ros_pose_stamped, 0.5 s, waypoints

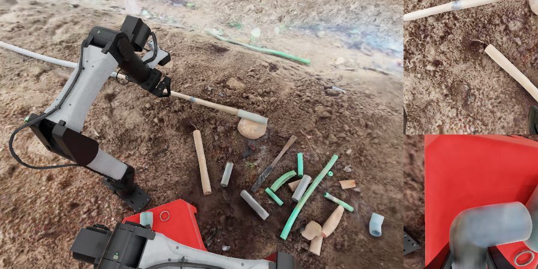R -88 -2 570, 12 11 -99, 39 91 15, 25. L 272 308 669, 44 -2 -90, 2 -100 3, 98. Camera -76 -145 1186, 45 35 -82, 61 -80 0
right_pose: {position: {x: -0.0876, y: -0.0017, z: 0.5696}, orientation: {x: 0.205, y: 0.975, z: 0.069, w: 0.049}}
right_gripper: {position: 0.0252}
left_pose: {position: {x: 0.2718, y: 0.3082, z: 0.6687}, orientation: {x: 0.974, y: 0.013, z: 0.225, w: 0.011}}
left_gripper: {position: 0.0982}

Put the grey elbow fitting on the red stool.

right_pose: {position: {x: -0.0879, y: -0.0004, z: 0.5574}, orientation: {x: 0.201, y: 0.975, z: 0.082, w: 0.050}}
right_gripper: {position: 0.0000}
left_pose: {position: {x: 0.2718, y: 0.3082, z: 0.6687}, orientation: {x: 0.974, y: 0.012, z: 0.225, w: 0.011}}
